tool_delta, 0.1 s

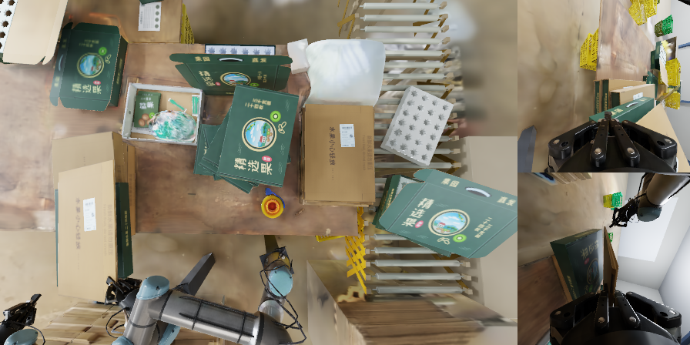R -552 776 -334, -86 30 41, -34 -94 -4, 9. L -947 886 -453, -3 77 64, -5 -64 77, 0. Camera 1225, 0 100 9, 100 0 0

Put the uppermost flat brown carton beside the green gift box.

R527501528506501496491 L500500500500500500501
